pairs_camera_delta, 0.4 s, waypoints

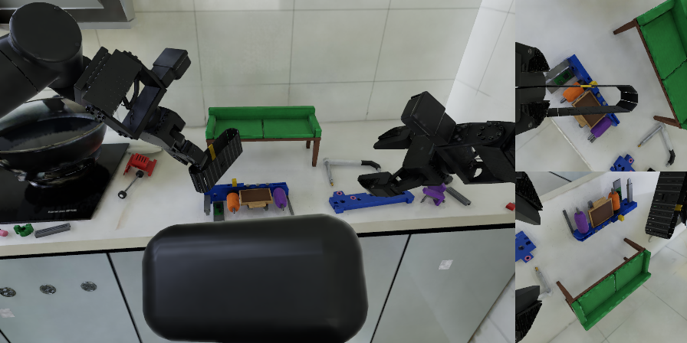R 225 -20 660, -48 2 87, 49 -82 29, 71. L -135 -23 676, 30 42 86, 86 27 -43, 2. Camera 562, 0 -83 -55

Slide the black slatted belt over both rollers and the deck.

R: position x=-22 y=+2 z=-5 rotation rx=+10.0 ry=-4.0 rz=-7.9 | L: position x=+56 y=-5 z=-23 rotation rx=+5.5 ry=+10.4 rz=+4.5 grip=-2
